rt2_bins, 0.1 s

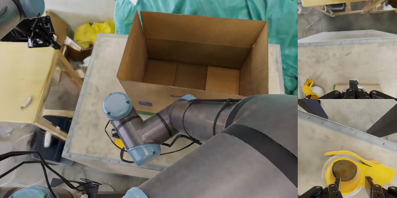R 274 120 81, 0 0 -100, -31 95 0, 48. L 497 401 316, -2 -30 -96, 100 -6 0, 1. Camera 86 -29 889, 39 13 -91, 14 -99 -8

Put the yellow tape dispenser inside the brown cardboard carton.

0 129 121 127 128 129 129 116 128 128 128 128 128 128 255
